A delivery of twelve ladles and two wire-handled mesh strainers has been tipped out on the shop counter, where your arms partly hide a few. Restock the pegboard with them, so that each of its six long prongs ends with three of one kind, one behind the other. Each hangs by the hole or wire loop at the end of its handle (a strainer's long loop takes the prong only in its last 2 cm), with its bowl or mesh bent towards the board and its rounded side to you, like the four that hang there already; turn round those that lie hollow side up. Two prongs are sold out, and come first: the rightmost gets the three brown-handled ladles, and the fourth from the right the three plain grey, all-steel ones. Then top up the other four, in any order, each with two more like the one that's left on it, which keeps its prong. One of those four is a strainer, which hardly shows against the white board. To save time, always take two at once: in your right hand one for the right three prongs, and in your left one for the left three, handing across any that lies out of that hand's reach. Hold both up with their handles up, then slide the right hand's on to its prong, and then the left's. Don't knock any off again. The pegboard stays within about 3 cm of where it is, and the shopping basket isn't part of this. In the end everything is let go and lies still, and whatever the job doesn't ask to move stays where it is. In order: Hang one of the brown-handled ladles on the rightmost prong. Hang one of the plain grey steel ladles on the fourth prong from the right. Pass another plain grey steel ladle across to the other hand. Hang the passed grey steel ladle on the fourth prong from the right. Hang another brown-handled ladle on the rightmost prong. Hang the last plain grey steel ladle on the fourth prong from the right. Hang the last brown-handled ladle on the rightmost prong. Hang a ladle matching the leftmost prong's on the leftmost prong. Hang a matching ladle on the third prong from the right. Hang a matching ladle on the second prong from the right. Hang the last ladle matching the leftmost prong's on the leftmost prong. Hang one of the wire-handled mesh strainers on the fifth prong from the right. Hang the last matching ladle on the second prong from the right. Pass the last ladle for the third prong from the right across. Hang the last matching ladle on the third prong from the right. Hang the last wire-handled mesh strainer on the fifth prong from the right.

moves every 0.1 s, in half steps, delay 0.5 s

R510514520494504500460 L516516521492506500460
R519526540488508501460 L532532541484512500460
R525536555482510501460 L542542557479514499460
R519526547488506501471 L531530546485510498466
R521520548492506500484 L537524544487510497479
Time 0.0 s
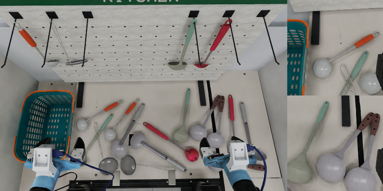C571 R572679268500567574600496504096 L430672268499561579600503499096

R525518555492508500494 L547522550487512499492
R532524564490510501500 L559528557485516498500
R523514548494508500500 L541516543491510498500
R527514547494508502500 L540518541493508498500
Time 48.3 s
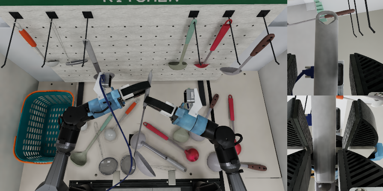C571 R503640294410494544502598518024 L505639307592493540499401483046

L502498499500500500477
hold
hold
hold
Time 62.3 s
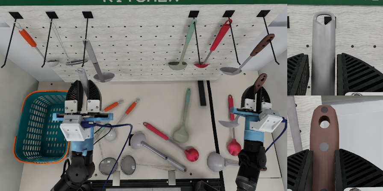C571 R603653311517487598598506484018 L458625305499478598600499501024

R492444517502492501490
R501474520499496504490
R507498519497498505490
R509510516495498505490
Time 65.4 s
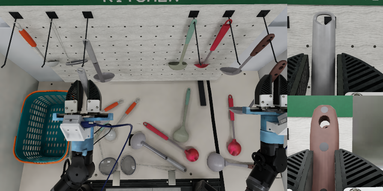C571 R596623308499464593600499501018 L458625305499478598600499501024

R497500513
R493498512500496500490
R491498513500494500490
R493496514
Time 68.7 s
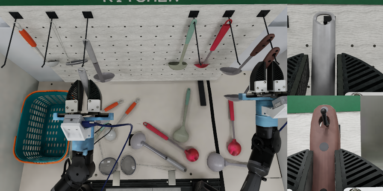C571 R595625322495458591600501506018 L458625305499479598600499501024

R497500472502500499520 L498504515499496502490
R498504453501500498505 L498506515
R498506455 L499506513
R501508458 L497506511
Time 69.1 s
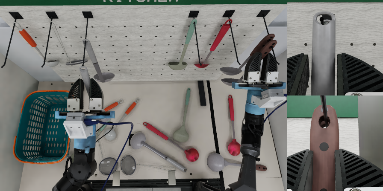C571 R596626329499445584600500501021 L459626307499479598600500501024

R500512463 L496504509498498501490
R501514465 L498502509
R500514471 L498502509
R499512480 L498504507
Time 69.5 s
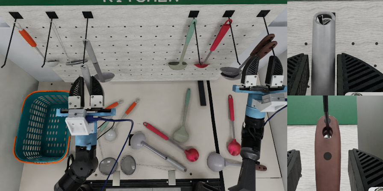C571 R595625324499443582600499501043 L459627309498480598600500503024

R499512490 L499504511498498501490
R501512496 L500504516
R501512498 L500504515499498502490
R502512499 L498504517
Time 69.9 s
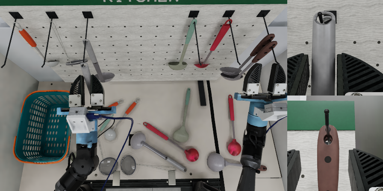C571 R595625318499443582600499501043 L459627310497480598600501504024

R500510500 L500502516500498500490
R500510500 L500500516
R500508500 L501500510
R500506500 L497498505
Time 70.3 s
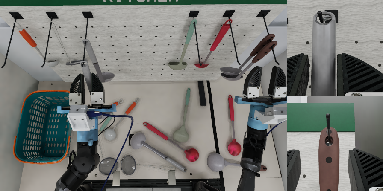C571 R595625316499442582600499501043 L458628312495481598600501505024

L499498502
hold
hold
hold
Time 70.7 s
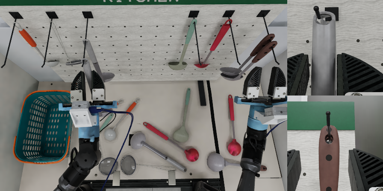C571 R595626316499443582600499501043 L458628314494481598600502506024

hold
hold
hold
hold
R514514496492506508500 L498498523514502498490
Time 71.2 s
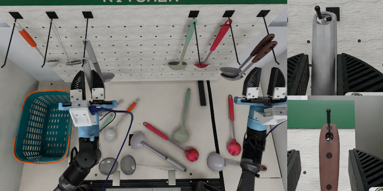C571 R595626316499443582600499501043 L458628314494481598600502507024

R527528491486512516500 L498496546531504498490
R539542490479516522500 L500502560541510497490
R542548489478516525500 L506502562545512498490
R544550488478516527500 L507500540531510498490
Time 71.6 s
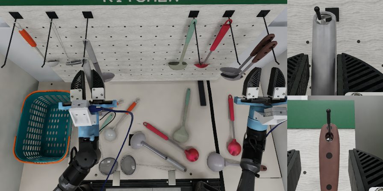C571 R595626316499443582600499501043 L458628314494481598600502506024

R546552486478518527500 L502498514518506497490
R547552483478518527500 L495492495510500499516
R547554483478518527500 L494492491506498498516
R547554481480518526500 L494498469504496499513
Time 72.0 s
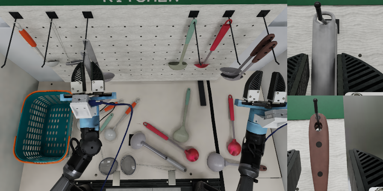C571 R598630314507450586600505495043 L458628323497466594600500503024

R546556479481518528500 L492504446
R544556478481516528500 L493508429
R544558478478516527500 L494510425
R541558476478516527500 L515528442492506508494
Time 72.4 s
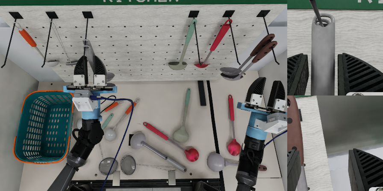C571 R605638311522463590597517484043 L459628327501458591600500499031

R541560475480518526500 L539544460484516519494
R538560473480518524500 L559560474478524527500
R538562473480516524500 L573570478475528531500
R536560474478516525500 L577572477476528533500
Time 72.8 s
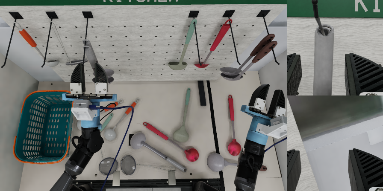C571 R612647307535477591592528472043 L459627319501455590600499499038

R534560472478516525500 L576572475478528533500
R521540480486510518500 L553552482485520523500
R520534480488510518500 L553554480485520523500
R521534478488512518500 L558558476484522525500
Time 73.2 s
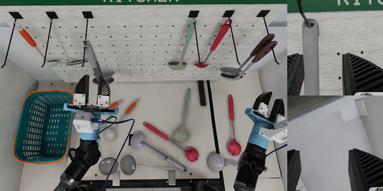C571 R618656303546493589583537460043 L464632311512462592599507490033

R518528481490510515500 L548550479487518520500
R519530478490510515500 L551554476487520522500
R522532475486512516500 L555558473486524525500
R518522481489510511500 L545550475487520520500
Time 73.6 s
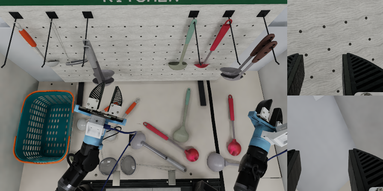C571 R623666298553510585575541449043 L475641308530475592595521475033

R517526479487510514500 L548556472485520521500
R518534476486510516500 L554560469483522521500
R517528479489508513500 L545552473486520518500
R515532479488508516500 L548554471486522518500
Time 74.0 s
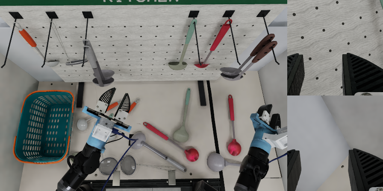C571 R626673294556521580567544441043 L483648305543485589588529463033

R517538477484510517500 L551558468485524521500
R516532481487508514500 L545550473486520516500
R517538479486510516500 L548554471484522519500
R518542476484510519500 L554558469485524521500
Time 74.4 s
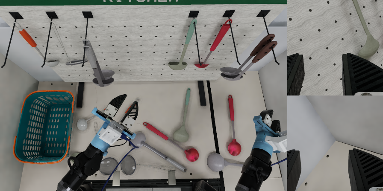C571 R629679290559532574559545433043 L491655301554497584579537451033

R514534482486508516500 L547546473488520518500
R515538479484508517500 L547552469489522520500
R517542477484510519500 L551556466485524521500
R513534480488508516500 L542546470488520518500
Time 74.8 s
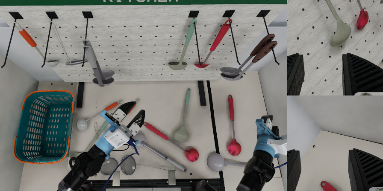C571 R632684285560542568551545427043 L498663296563510577568541439033

R513536478486508516500 L544552465486522518500
R516540473484510519500 L548556462487526520500
R513532480486506516500 L541546468488522518500
R512536476484508519500 L542550464488524518500
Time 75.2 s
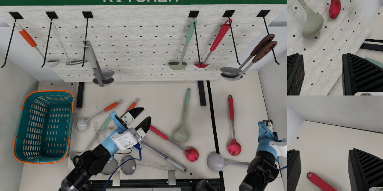C571 R634691281559553561543543421043 L504671291570522568556543429033

R514540474484508519500 L546554456484524519500
R511532478488506516500 L538544465488520516500
R512536474486508518500 L541550460486522518500
R513538472485508521500 L542556456485524521500
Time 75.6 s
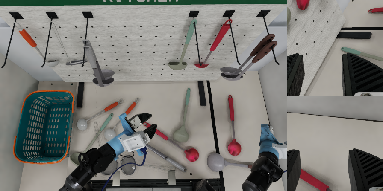C571 R636697275557563552533541415043 L511679286574535557541543420033

R511530478488506516500 L536546463488520516500
R510534475486506518500 L535552460486522518500
R510538468485508521500 L538556455485526521500
R510532475488506518500 L533544460488522516500
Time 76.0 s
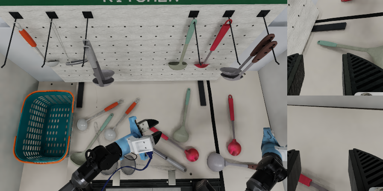C571 R638703270554572544525536410043 L517687281576546545526542413033

R509534473487508520500 L534550456486524518500
R511538470485508523500 L536556451487528520500
R508530475488506518500 L530546459490524515500
R509534471489506520500 L529552453488524518500
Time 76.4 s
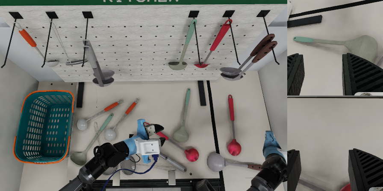C571 R640708265548580536516532407043 L522695275575557533512537408033

R512538466487508522500 L532556450487526520500
R509530473488506518500 L527546455488522516500
R509534471489506520500 L526552451486524518500
R512538466487508522500 L530558449485528521500
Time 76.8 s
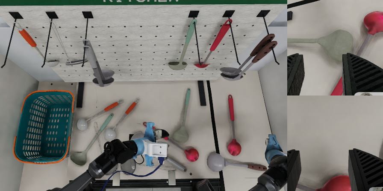C571 R641714259541587527507526404043 L527703269572567519496531405033

R511532470489506520500 L525546454488524516500
R508532469489506520500 L524552450488524518500
R510532466489504520500 L522550453488524518500
R510532466487504520500 L522548453488524516500
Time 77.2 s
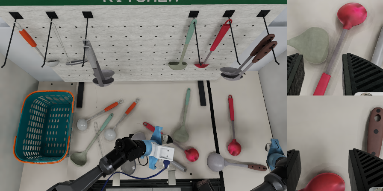C571 R643719254533592519500520402043 L531711263566575506482524405033

R506522478491502513500 L515534465490516511500
R505518482492502510500 L512528468492514508500
R507516481492502510500 L513524470492514508500
R507518481492500510500 L512526468492514508500
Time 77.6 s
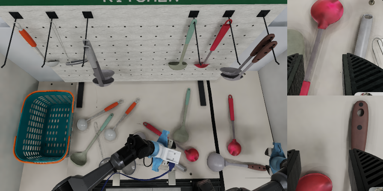C571 R644725248524596512493514401043 L535719257558581494469515406033

R505516482492500510500 L509524471493512506500
R505514486494500510500 L507522473493512506500
R503512487494500508500 L508518475493510506500
R503512489494500508500 L508516475493510504500
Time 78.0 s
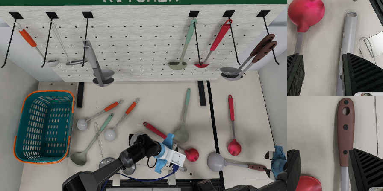C571 R646728245518598508489510401043 L537724253551585486460508409033

R503512489494500508500 L507516473495510503500
R503512489496500507500 L506516476495510503500
R502508491497500505500 L504510478495508503500
R500504494 L504506482496506501500
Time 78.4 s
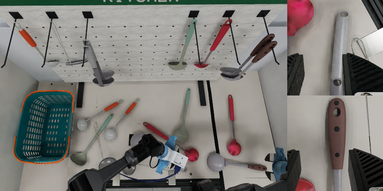C571 R646730242514599505487507401043 L538728251547586481456504410033

R501504498 L502502485
L502502485
L502502485
L502502485
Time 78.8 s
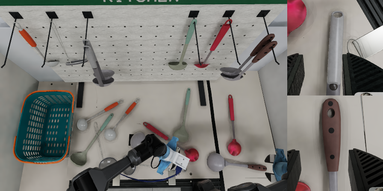C571 R647732241511599503486504401043 L539730249544587478453502412033

L503502487
L501502489
L500502494
L499504496
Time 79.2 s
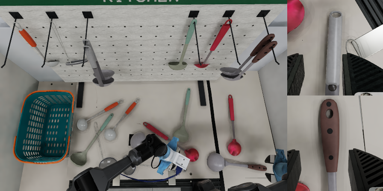C571 R647732240511599503485504401043 L539731249544587478452501412033

L497504497
L498504499
hold
hold
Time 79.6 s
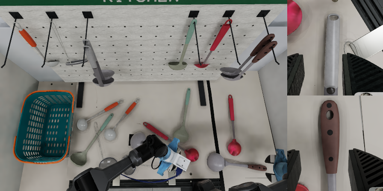C571 R648732240511599502486504401043 L540730248544587477451502413033

hold
R494526500499498504500 L506528498501502502509
R490550501498498507500 L513554494501502502509
R485572500496498509500 L517572493500504500506
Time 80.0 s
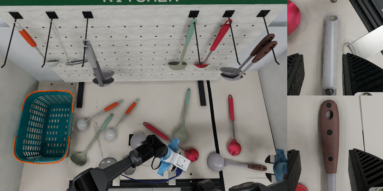C571 R648732240510599502486504401043 L540731247544587476451501413033

R486574502496498509500 L522572496
R493556504497498505500 L519548501
R497544505 L519536501503500497500
R499538504 L521530501
R499532504500498500500 L519526501
R499530504 L516524500
